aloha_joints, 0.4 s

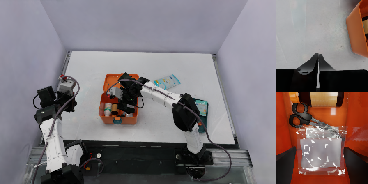R joints 50 118 100 -51 -17 -35, 270 64 91, -1 45 -89, 100 -2 -2, 81. L joints 24 50 52 -50 28 26, 232 337 196, 74 -18 -65, -23 -97 1, 0. Camera -165 0 978, 51 1 -86, 2 -100 0
[0.421, 0.875, 0.912, -0.868, 0.484, 0.450, 0.00, 0.881, 2.065, 1.750, -0.891, -0.304, -0.618, 0.94]

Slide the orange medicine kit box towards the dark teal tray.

[0.421, 0.875, 0.912, -0.868, 0.484, 0.450, 0.00, 0.900, 2.101, 1.716, -0.844, -0.265, -0.610, 0.82]
